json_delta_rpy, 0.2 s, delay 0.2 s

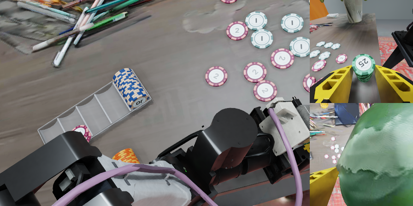R 279 -364 314, 47 -2 -88, -3 -100 1, 94. L 169 -153 46, 16 -91 -37, -98 -18 1, 44. Camera 8 -9 688, 39 12 -91, -20 -96 -21

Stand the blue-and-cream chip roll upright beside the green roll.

{"left": {"position": {"x": -0.2, "y": 0.5, "z": -1.3}, "rotation": {"roll": 0.2, "pitch": -0.2, "yaw": 0.0}, "grip": 0.62}}
